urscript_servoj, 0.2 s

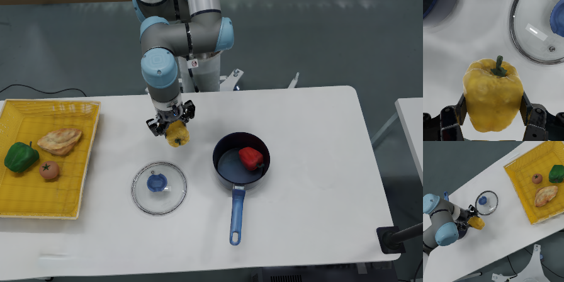R joints 127 -97 -115 -59 90 -20, 466 187 128, 0 1 -100, 84 -54 0, 62. Camera 827 512 1011, -39 -21 -90, -47 88 -1
servoj([2.2205, -1.6941, -2.0003, -1.0240, 1.5683, -0.3502])
rq_move(74)

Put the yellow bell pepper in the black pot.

servoj([2.2203, -1.6730, -1.9763, -1.0661, 1.5683, -0.3507])
rq_move(191)
